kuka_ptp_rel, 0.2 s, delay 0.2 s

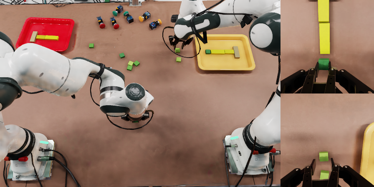R joints 17 31 8 -110 -4 141 27, 559 -251 44, -2 1 -100, 2 -100 -1, 44. L joints -64 21 -13 -130 13 150 -88, 112 15 36, 1 1 -100, 1 -100 -1, 27. Camera -179 -14 1016, 41 0 -91, -2 -100 -1

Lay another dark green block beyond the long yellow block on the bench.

R: PTP_REL {A1 -0.08, A2 0.39, A3 0.01, A4 0.14, A5 0.05, A6 -0.52, A7 -0.33}
R: GRIP(44.4)
L: PTP_REL {A1 -0.08, A2 0.08, A3 0.06, A4 -0.04, A5 0.02, A6 0.13, A7 -0.04}
L: GRIP(0.0)
